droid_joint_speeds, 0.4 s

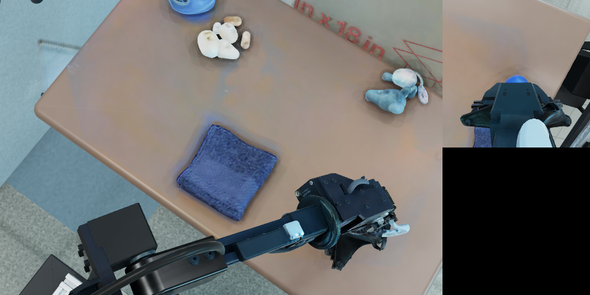R joints -30 13 17 0 58 41, 275 -163 48, 0 -1 -100, -95 -31 1, 34. Camera 80 -120 751, 27 19 -94, 57 -82 0

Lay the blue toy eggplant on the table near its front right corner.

[0.00, 0.07, 0.01, 0.00, -0.12, 0.00, 0.59]
